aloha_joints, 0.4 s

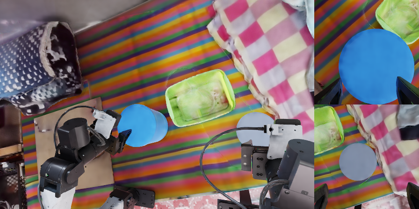R joints -13 77 99 -85 -5 -12, 273 -276 306, 46 -1 -89, 1 -100 2, 98. L joints -8 76 84 -70 5 15, 298 173 256, 46 -16 -88, -41 -91 -5, 68. Camera 302 -193 871, 11 36 -93, 4 -93 -35
[-0.135, 1.324, 1.466, -1.219, 0.095, 0.270, 0.69, -0.221, 1.349, 1.727, -1.478, -0.090, -0.215, 1.00]

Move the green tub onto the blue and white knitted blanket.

[-0.455, 1.424, 1.326, -0.920, 0.114, 0.424, 0.51, -0.221, 1.349, 1.727, -1.478, -0.090, -0.215, 1.00]
